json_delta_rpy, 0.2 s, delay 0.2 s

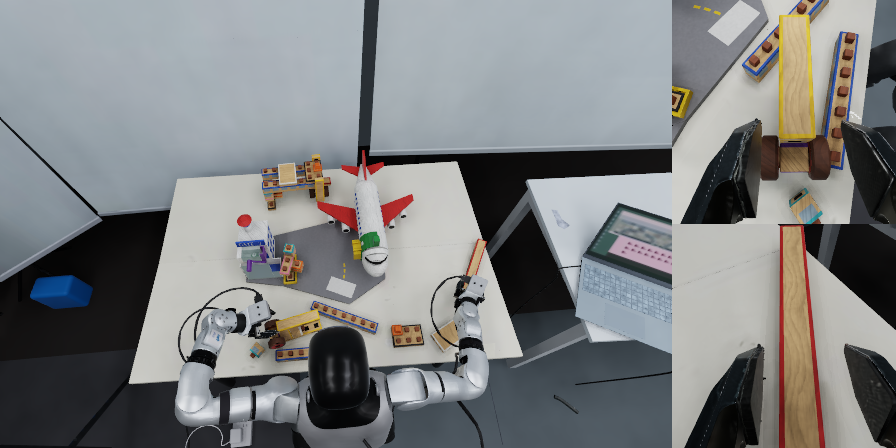R 310 -450 55, 74 -44 -50, -52 -86 0, 51. L 214 177 167, 14 -70 -70, -98 -21 1, 51. Camera -83 6 1153, 52 -3 -85, -9 -100 -2

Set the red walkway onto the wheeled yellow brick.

{"right": {"position": {"x": 6.9, "y": -2.8, "z": -12.9}, "grip": 0.65}, "left": {"grip": 0.64}}
